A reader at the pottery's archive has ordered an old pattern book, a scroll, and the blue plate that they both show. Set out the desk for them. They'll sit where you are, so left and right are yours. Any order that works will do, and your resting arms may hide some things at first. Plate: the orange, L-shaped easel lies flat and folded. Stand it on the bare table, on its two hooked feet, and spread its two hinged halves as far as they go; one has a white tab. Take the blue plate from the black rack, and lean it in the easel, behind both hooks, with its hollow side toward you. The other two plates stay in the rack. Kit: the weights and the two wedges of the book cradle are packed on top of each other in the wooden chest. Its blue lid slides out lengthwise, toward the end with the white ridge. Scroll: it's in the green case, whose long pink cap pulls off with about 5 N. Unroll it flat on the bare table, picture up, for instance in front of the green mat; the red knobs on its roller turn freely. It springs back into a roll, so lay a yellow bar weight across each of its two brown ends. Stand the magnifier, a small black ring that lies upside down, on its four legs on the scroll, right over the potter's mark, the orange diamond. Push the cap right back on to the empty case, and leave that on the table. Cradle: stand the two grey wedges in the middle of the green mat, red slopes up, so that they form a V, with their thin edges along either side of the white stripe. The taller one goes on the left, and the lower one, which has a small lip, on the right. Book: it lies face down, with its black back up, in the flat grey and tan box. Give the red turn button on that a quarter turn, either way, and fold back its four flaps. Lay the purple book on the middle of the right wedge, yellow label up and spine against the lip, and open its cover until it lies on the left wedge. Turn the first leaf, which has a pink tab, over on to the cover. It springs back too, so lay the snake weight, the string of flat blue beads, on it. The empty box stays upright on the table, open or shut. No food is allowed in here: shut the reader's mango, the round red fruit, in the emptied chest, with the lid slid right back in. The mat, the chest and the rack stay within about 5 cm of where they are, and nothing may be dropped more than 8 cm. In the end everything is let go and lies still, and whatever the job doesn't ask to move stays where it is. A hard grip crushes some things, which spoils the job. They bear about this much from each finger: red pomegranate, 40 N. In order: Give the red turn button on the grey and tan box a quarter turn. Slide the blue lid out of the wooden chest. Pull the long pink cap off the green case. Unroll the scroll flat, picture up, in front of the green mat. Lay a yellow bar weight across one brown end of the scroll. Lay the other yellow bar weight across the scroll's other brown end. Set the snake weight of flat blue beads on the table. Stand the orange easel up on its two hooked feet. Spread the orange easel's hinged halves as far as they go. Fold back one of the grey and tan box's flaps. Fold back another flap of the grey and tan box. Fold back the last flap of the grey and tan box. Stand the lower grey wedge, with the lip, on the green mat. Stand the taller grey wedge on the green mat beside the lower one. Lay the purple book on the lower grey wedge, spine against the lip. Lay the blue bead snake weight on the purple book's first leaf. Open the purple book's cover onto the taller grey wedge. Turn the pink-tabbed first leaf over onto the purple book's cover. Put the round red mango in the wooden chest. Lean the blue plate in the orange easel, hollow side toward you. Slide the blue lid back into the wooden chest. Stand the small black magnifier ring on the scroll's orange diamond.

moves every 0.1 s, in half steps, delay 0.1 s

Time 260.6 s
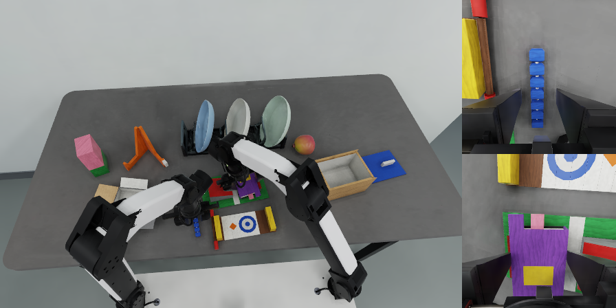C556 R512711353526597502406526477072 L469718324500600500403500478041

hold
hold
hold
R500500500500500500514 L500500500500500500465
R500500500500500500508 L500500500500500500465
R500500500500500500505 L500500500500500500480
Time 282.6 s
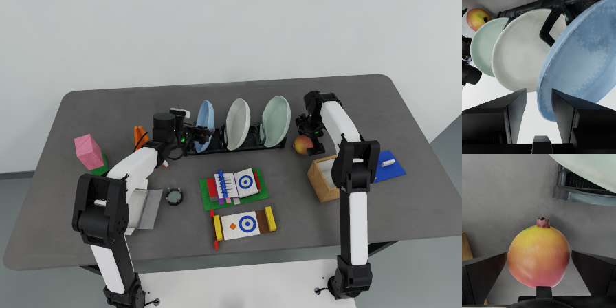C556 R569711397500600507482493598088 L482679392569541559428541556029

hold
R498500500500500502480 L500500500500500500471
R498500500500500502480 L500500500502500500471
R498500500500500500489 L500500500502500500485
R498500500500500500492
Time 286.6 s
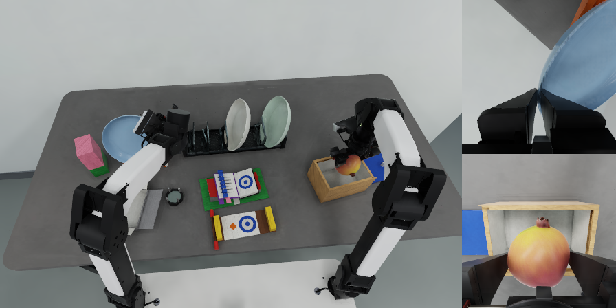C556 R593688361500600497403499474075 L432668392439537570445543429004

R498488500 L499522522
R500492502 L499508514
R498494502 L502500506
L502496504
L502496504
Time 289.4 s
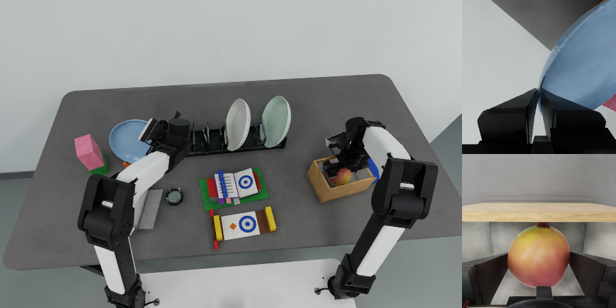C556 R593707361500600499404500473075 L432677396441532574442547433004

R502516498 L502512500
R502512498 L502510500
R502510498 L500510498
R502508498 L500508498
R502506496 L500508500
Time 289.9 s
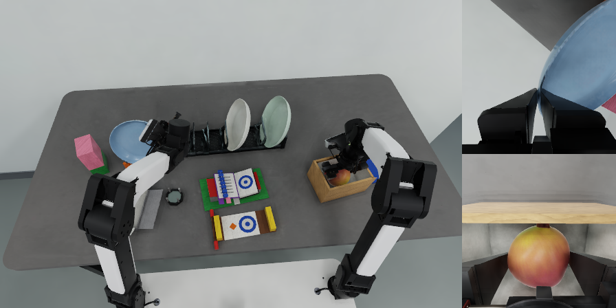C556 R593709361500600500404500473075 L432678396441532574442547434004

R502506496 L502504500
R502506496 L502504500
R500506498
hold
hold
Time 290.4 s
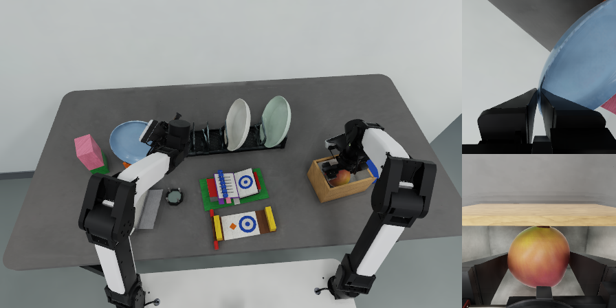C556 R593710361500600499404500473075 L432679396441532574442546433004

hold
hold
R500500500500500500514 L500500500500500500531
R500500500500500500513 L500500500500500500531
R500500500500500500508 L500502500500500500521
L500502500
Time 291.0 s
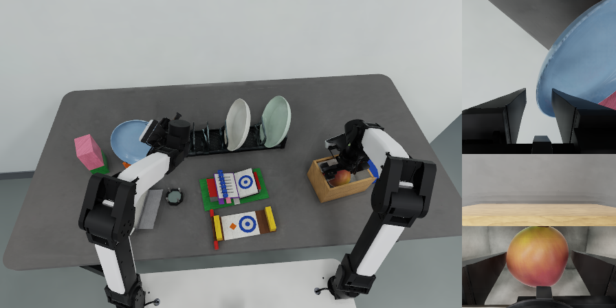C556 R593710361500600499404500473087 L433679396441532574441547434031

L500502498
hold
hold
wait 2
R500482500 L506496492
R500466498 L511492485
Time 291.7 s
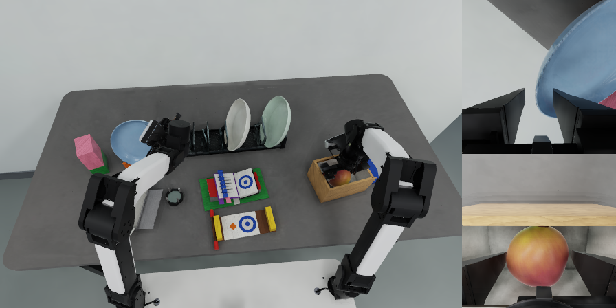C556 R593709361500600499404500473087 L433679396441532574441546433033

R500438496 L522486469
R498420494 L528482461
R500412492 L529492449491494487500
R501416490496502500500 L523502443479492477500
R522438495500530500500 L522510433472488468500
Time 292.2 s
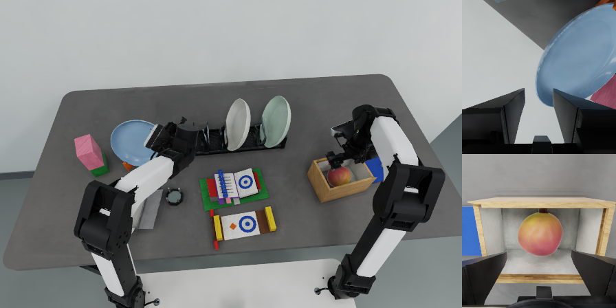C556 R593693362500600501404501473087 L439677387442537572444546431033

R546458502502556498500 L526514427468488464500
R566476510506576496500 L531524414460486458500
R569486516506582494500 L531528406457484452500
R577500522508590492500 L527540405453484449500
R585510527508596492500 L523550409453484449500
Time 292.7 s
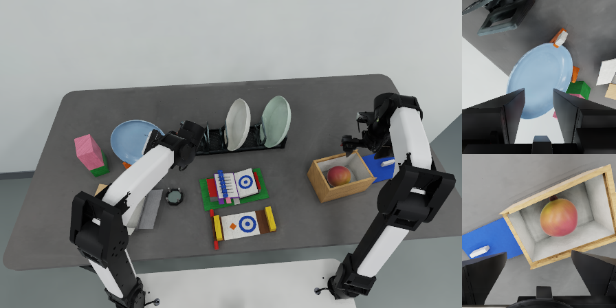C556 R605684365503600506402502521087 L445680370453572552465538415033

R590516531510600493500 L514562419455482449500
R592516531513600491500 L510568428457482450500
R589518529513600491500 L507568438460484456500
R587522527511600491500 L507564444462488460500
R581542522506576492500 L506552454470490466500
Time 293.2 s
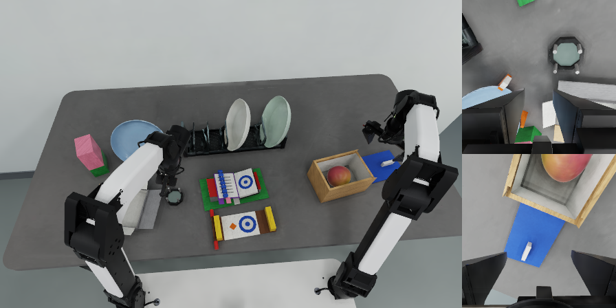C556 R625687373514599508444501583087 L448695354482597518488516402033

R573558518504552494500 L504544460473492473500
R559570513502526496500 L504532472481494479500
R549574513500512496500 L503524478485496483500
R538566510 L503512486490498491500
R530560506 L502504492
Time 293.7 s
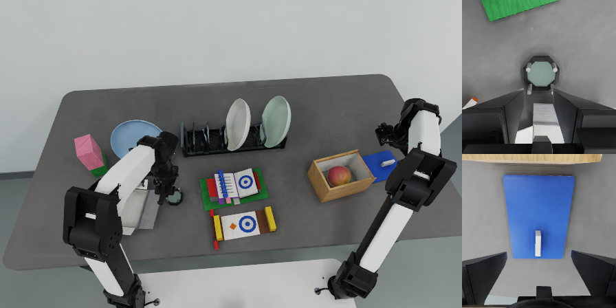C556 R639702377518598506472499596087 L449704347499600501495501400033

R524544503 L500500494
R520536503 L500500494
R514520501 L500500494
R508512498 L500500494
R504506496 L500500496
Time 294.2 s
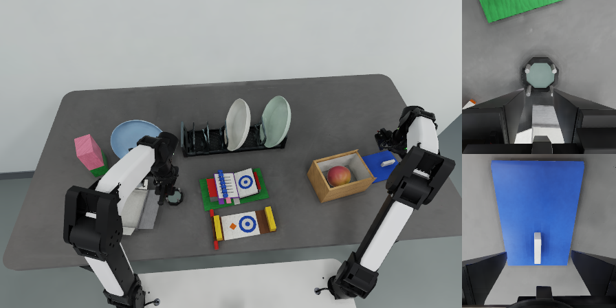C556 R643709379518598507472499596087 L449704347500600500495500400033

R504506496
R504506496
R504506496
R504504496
R504504496
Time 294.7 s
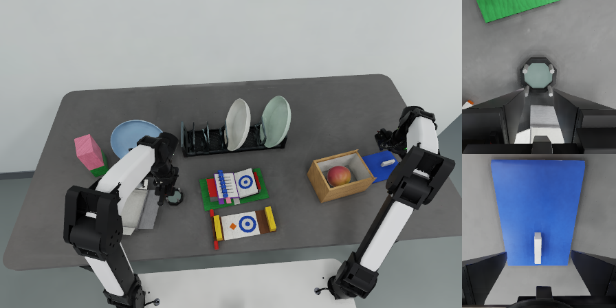C556 R643710378518598506472499596087 L449704346500600499495499400033

R502502498
hold
hold
hold
hold
R500502500500500500460 L500502500500500500540
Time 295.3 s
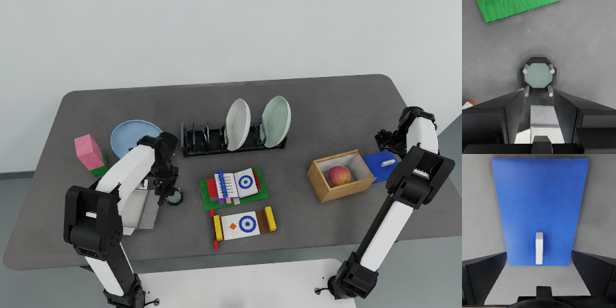C556 R643710378519598506473500596087 L449704346500600499495499400033

R500502500500500500460 L498506500500500500540
R500506500500500500467 L500512500500500500528
R500510500500500500486 L500516500500500500509
R500512500500500500495 L500518500
R500512502 L500518500
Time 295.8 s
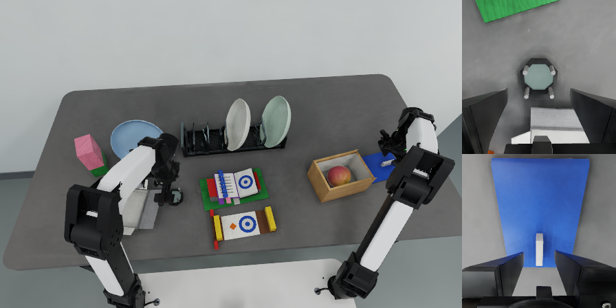C556 R643711378519598506473500596040 L449706346500600499495499400075

R500516502 L500522500
R500518500 L500526500
R500518500 L500530500
R502518502 L500534500
R502516502 L500534500
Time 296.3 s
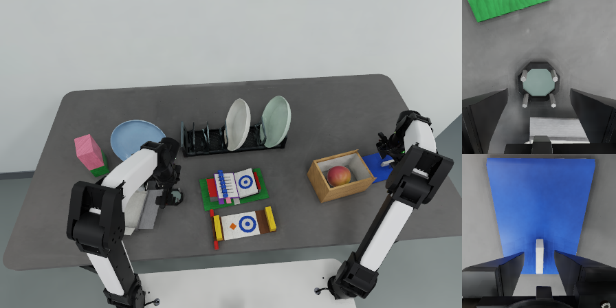C556 R643715378519598505473500596040 L449711346500600499495499400075

R500512500 L500534500
R500506500 L500528500
L500522500
L500512500
L500506500
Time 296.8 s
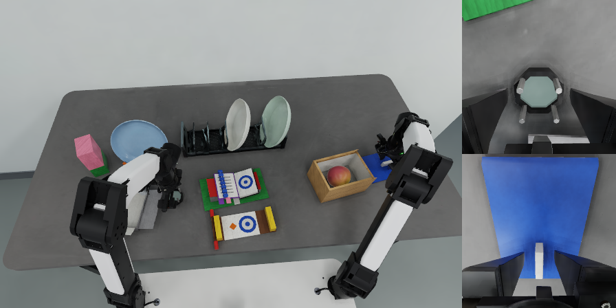C556 R643717378519598506473500596040 L449717346500600499495499400075

hold
hold
hold
hold
hold
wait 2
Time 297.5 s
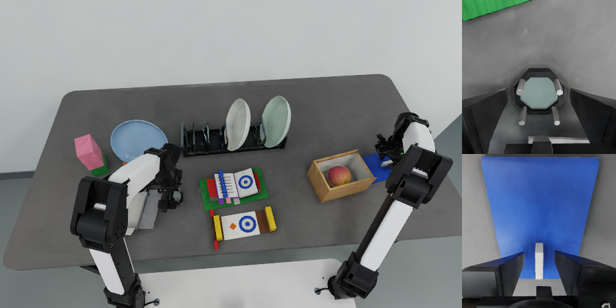C556 R643717378519598506473500596040 L449718346500600500495500400075

hold
R500500500500500500460 L500500500502500500467
R500500500500500500460 L500500500502500500467
R500500500500500500475 L500498500500500500481
R500500500500500500490 L500498502500500500486
R500500500500500500490 L500498500500500500486
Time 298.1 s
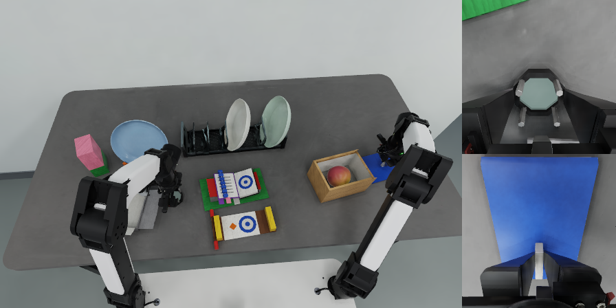C556 R643717378519598506473500596010 L449718346500600500495500400058

R500500500500500500490 L500498500500500500486
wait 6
R500484500
R500468498
R500442498
R500422498
R500410500
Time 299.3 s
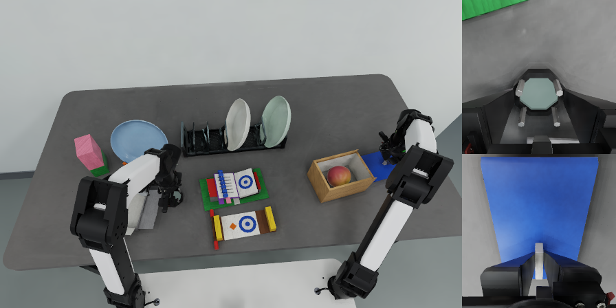C556 R643711378519598505473500596010 L449718346500600499495499400058

R498412496
R495428490
R493440486
R493466482
R493484478
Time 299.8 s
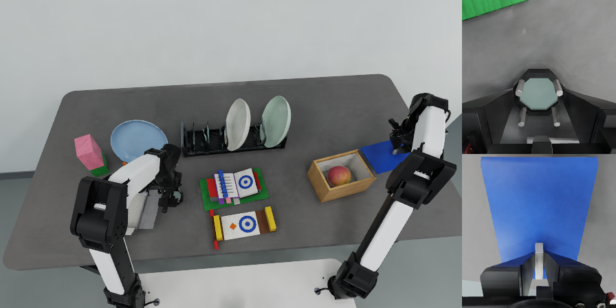C556 R643695377519598505473500596010 L449718346500600499495499400058

R497494482
R499494490
R500492498
R500490500
R502490502
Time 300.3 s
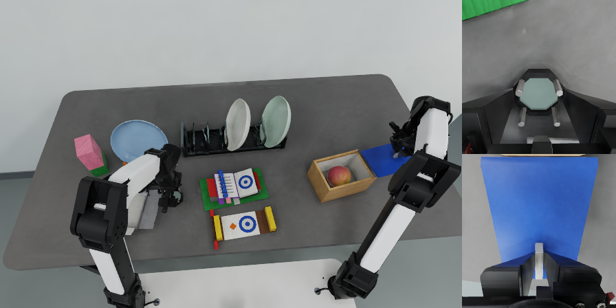C556 R642695374518598504473501596010 L449718346500600499495499400058

R500490502
R500490502
R500490502
R500492502
R500496502
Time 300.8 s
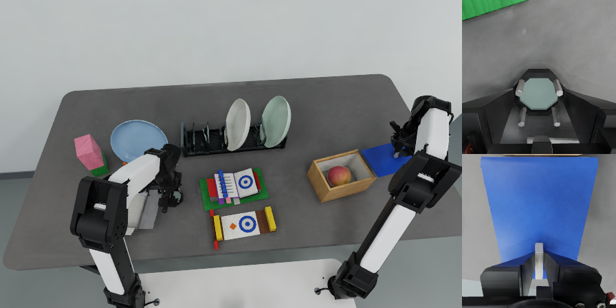C556 R642694374519598505473500596010 L449718346500600499495499400058

hold
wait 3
R498500498
hold
R496502500
R496502500500502500490
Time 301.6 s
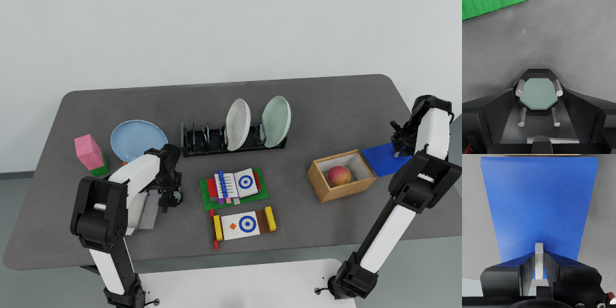C556 R642694374519598505473500596010 L449718346500600499495499400058

R490500499
R486500497
R482500495
R482500497
R488504497
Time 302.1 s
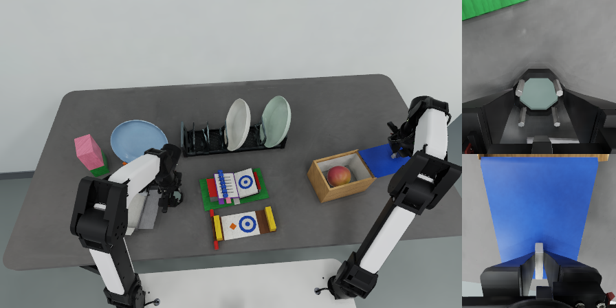C556 R639694373519598505472500596010 L449718346500600499495499400058

R494506500
R500508498
R500508498
R492504498
R486502495
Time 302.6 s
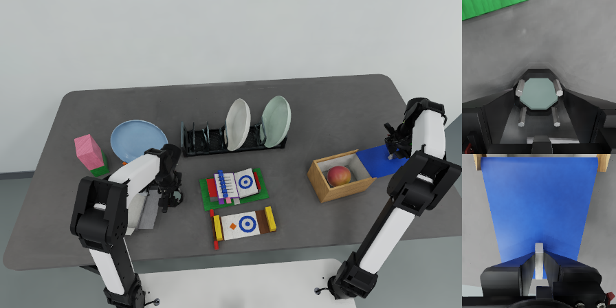C556 R638695373519598506473500596010 L449718346500600499495499400058

R482502493
R478504493
R482504493
R488502493
R496500496
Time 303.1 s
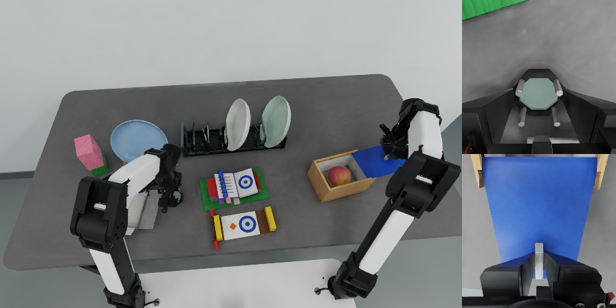C556 R634695372519598506472500596010 L449718346500600499495499400058

hold
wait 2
R488500493
R474500491
R453500485
R439502483
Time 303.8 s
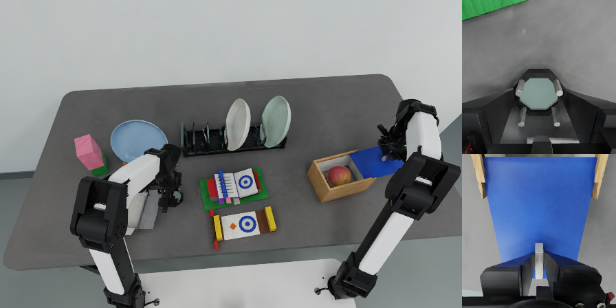C556 R630695371519598506473499596010 L449718346500600499495499400058

R435502480
R437502481
R437500481
R437500481
R435500480
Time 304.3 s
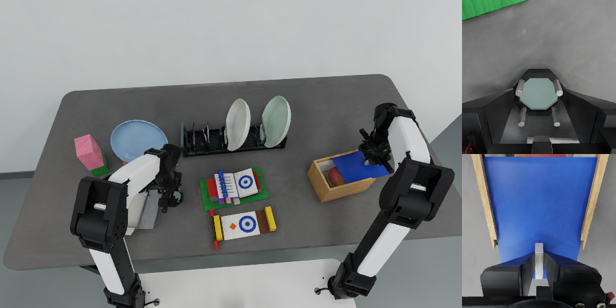C556 R614695366519598506472500596010 L449718346500600499495499400058

R437500479
R455502484
R472502490
R482502493
R482500493
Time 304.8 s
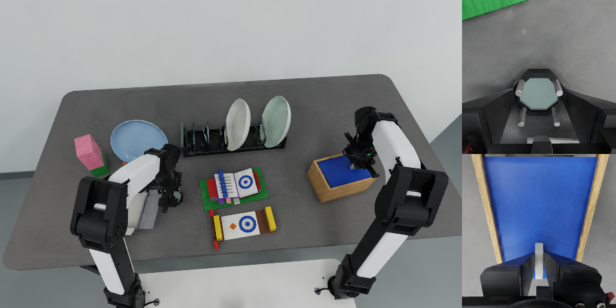C556 R602695363519598506473500596010 L449718346500600499495499400058

R486500493
R490500493
R496500496
hold
hold
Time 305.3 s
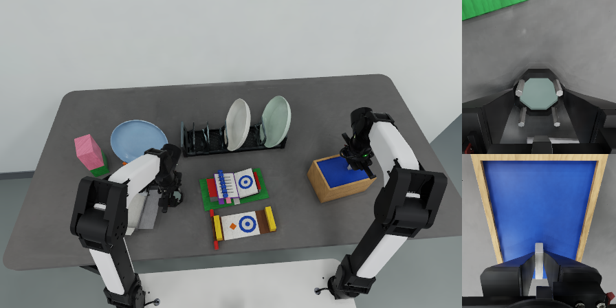C556 R600695362520598506473500596010 L449718346500600499495499400058

hold
R498502498498500500540 L502488500
R498500498498500500540 L504476500
R500500498500500500540 L508456498
R500502498500500500538 L512444497
R502488500500500500525 L521436491507508490490
R504474500500500500510 L525436487515516483490
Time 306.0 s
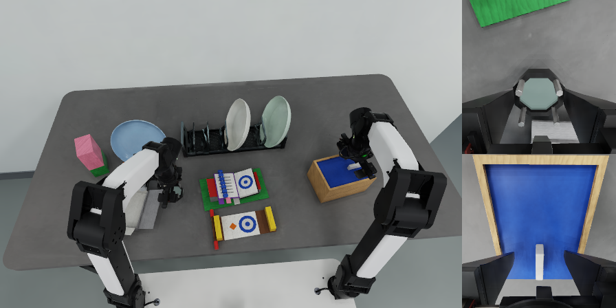C556 R599694362520598506473500596072 L451709347501600501495501400058

R494460496506494500500 L537436484528530469490
R485452489510486501500 L545438480538542462490
R457458482526466503500 L551434485544548456490
R431470474538448508500 L553432489547548454490
R419472480546440508500 L553430489549548453490
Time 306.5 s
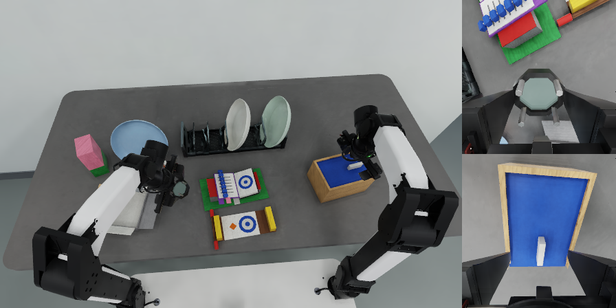C556 R595685358517597519461489592077 L459692342531592523475531408058

R421470488550438509500 L553428487549548453490
R421468486550436507500 L557430487551548453490
R419466484552436507500 L563434485551550453490
R417464483552436507500 L569444486553550453490
R417464483552436507500 L573450486553548453490
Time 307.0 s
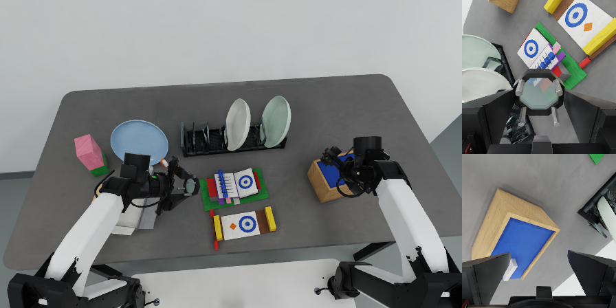C556 R576679351493582556428457554077 L472678337571562533467571437058

R415466483552436507500 L579458486555548451490
R411468483554436507500 L585460485557548451490
R409470485554434507500 L579464484551544455490
R407470487556434507500 L571464484546538458490
R405472485556436507500 L557470485540532464490
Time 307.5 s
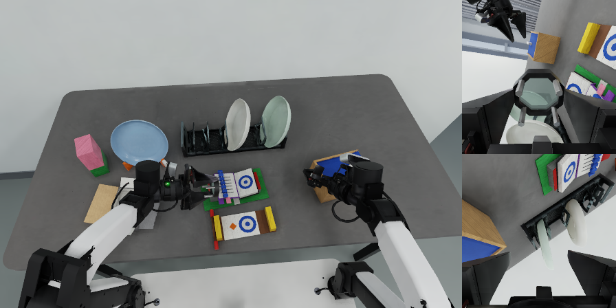C556 R557675345457556571418442496077 L489673334596522519483595476058

R405472483558436507500 L545472484536528470490
R407472483558436509500 L533474486529522478490
R407472481560436509500 L525480485523516481490
R407470477560436509500 L513488489515510489490
R407468475562436509500 L505490490510506495490
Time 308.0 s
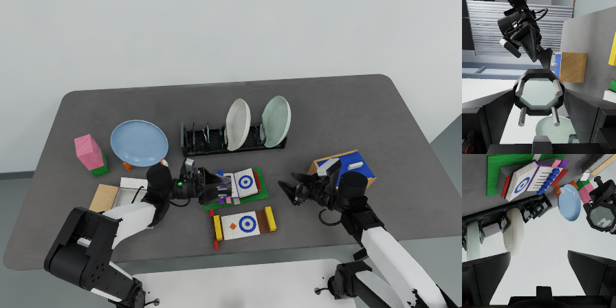C556 R536674341422527556439450439077 L498670333600501506499600496058

R409470473562436509500 L500494492506504498490
R412472469560438509500 L500496494504504498490
R422474470556442509500 L500496494504504498490
R431476472551448511500 L500496494506504498490
R445482475544456508500 L500498496
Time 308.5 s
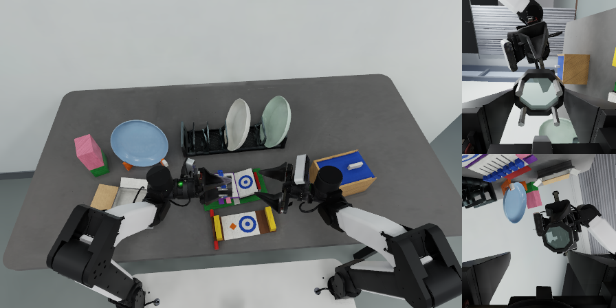C556 R515672336402507520479477405077 L499669332600500504500600498058

R453484477538464508500
R465488480528472506500
R475492483522478503500
R489494487514486503500
R497498490508492502500
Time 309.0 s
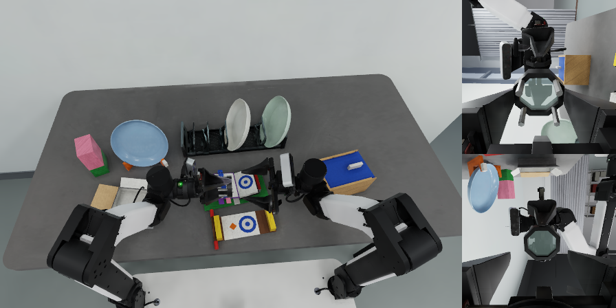C556 R506670333400501499501497400077 L499669332600500503500600499058

R498498492504494502500
R500498492
R500498492
R500498492
R500498496
